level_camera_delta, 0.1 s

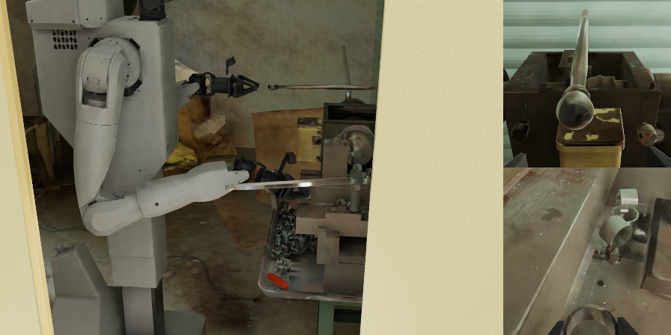R 162 711 1715, 90 40 15, 17 0 -99, 27. L 12 470 2136, 99 1 -12, -12 -1 -99, 62. Camera 986, 0 34 94, 100 0 0

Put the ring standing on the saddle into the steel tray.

R463508492501506501473 L500500500500500500501
